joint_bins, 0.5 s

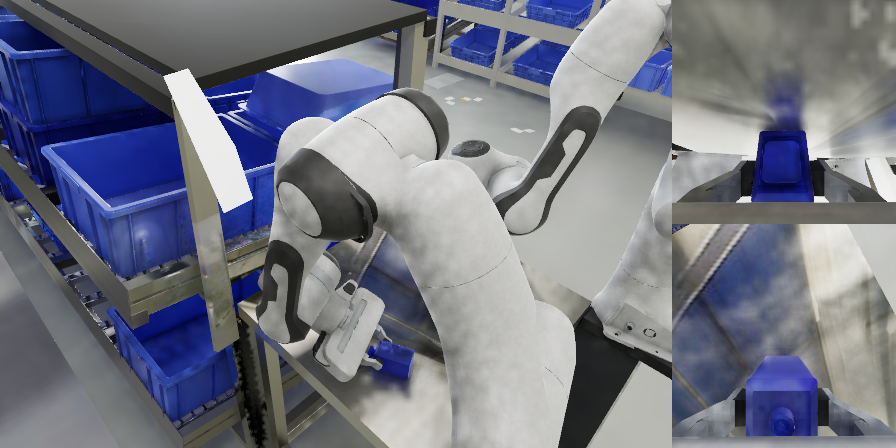R joints 14 5 22 -155 -5 159 114, 326 -59 98, 0 0 -100, -49 -87 0, 46. L joints 18 31 -19 -136 -16 110 30, 287 207 35, -79 -36 -50, 42 -91 0, 41. Camera -106 695 843, 58 -54 -61, -68 -73 0

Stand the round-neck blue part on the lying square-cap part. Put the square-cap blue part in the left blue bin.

130 118 128 128 138 119 121 1 128 127 128 128 128 128 128 0
